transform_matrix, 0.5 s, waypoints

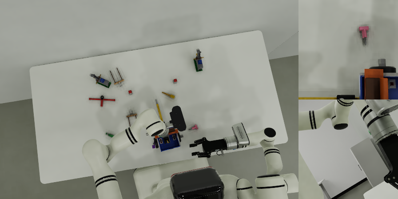R 157 -91 189, 8 100 -1, 86 -8 -50, 34. L 249 3 140, -11 -18 -98, -99 1 11, 6. Camera 222 81 1385, 16 -3 -99, -25 -97 -1
right matrix: 0.504 0.860 0.081 0.157 -0.029 -0.077 0.997 -0.091 0.863 -0.505 -0.014 0.189; gripper: 0.034
left matrix: 0.014 -0.994 -0.113 0.249 -0.984 0.007 -0.178 0.003 0.178 0.114 -0.977 0.140; gripper: 0.006

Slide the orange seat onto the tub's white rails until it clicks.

right matrix: 0.505 0.860 0.078 0.157 -0.026 -0.075 0.997 -0.091 0.863 -0.506 -0.015 0.189
left matrix: 0.021 -0.990 -0.143 0.249 -0.984 0.005 -0.177 0.004 0.176 0.144 -0.974 0.123; gripper: 0.000
